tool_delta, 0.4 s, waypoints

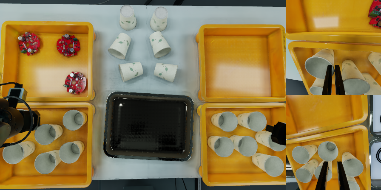R 462 559 -76, -7 98 18, 98 11 -19, 19. L -384 608 -47, -13 99 -1, 99 13 1, 4. Camera 691, 3 100 7, 100 -3 0

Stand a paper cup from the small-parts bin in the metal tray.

R499500500500500500499 L506536426511501506498
